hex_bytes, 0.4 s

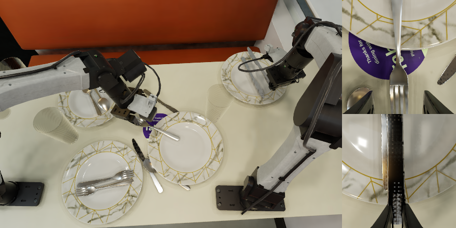R 345 605 400, -2 100 8, 96 0 29, 12. L -115 615 290, 31 94 -14, -41 0 -91, 48. Camera 688, -2 90 44, 100 2 0

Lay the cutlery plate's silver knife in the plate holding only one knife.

80B8448D180C7EE838FFF80A7F78027FD8087FF83F
